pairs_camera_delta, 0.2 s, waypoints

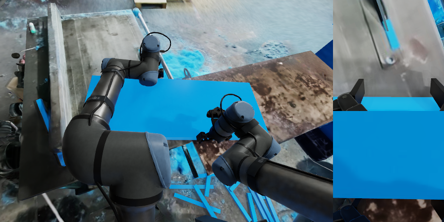R 208 152 752, -11 49 86, 99 0 12, 87. L -97 -192 908, -12 25 96, 99 1 12, 88. Camera 713, 11 -49 -87

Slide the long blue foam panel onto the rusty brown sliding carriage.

R: position x=+11 y=-11 z=+3 rotation rx=+0.4 ry=-1.7 rz=-3.0 | L: position x=-12 y=+6 z=-12 rotation rx=-1.2 ry=-1.7 rz=-3.6 grip=+1
